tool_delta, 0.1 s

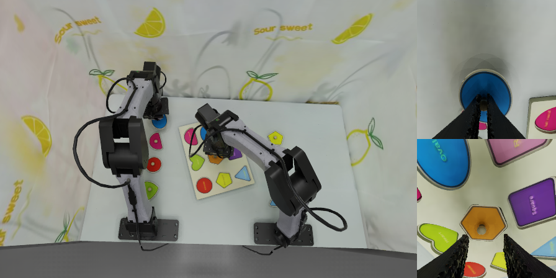R 49 859 276, -2 100 0, 99 2 -16, 41. L -180 862 419, 0 100 0, 99 0 11, 10. Camera 910, 2 93 36, 100 -2 0

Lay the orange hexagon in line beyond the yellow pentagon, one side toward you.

R500497501498503501501 L501497503499500502490
